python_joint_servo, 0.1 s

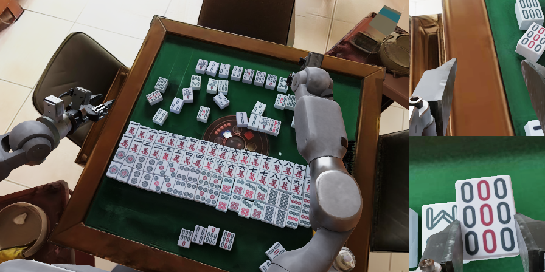R joints 25 64 -73 35 110 -40 12, 840 -290 39, 59 2 -81, 2 -100 -1, 34. L joints -21 -8 66 -121 -96 18 -29, 549 300 131, 81 -14 -57, -17 -99 0, 44. Camera 148 -132 992, 38 10 -92, 26 -96 0
right.servo_j([0.438, 1.118, -1.270, 0.619, 1.913, -0.702, 0.205])
right.gripper.move(0.034)
left.servo_j([-0.372, -0.134, 1.147, -2.114, -1.674, 0.318, -0.513])
left.gripper.move(0.044)

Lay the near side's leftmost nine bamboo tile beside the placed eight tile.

right.servo_j([0.392, 1.163, -1.279, 0.533, 1.909, -0.677, 0.184])
right.gripper.move(0.022)
left.gripper.move(0.045)
